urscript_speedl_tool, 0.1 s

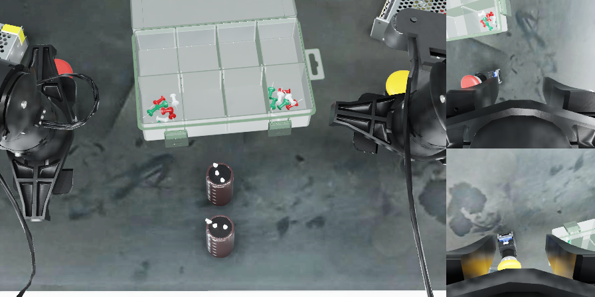R 175 756 425, -10 94 32, -99 -14 10, 59. L -161 763 422, 8 94 32, -1 32 -95, 60. Camera 853, 0 88 48, 100 0 0

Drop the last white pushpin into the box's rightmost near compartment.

speedl(in_tool([-0.001, -0.001, -0.007, 0.01, 0.00, 0.02]), a=5) # right
rq_move(77) # right
speedl(in_tool([0.000, 0.000, 0.000, 0.00, 0.00, 0.00]), a=5) # left
rq_move(77) # left
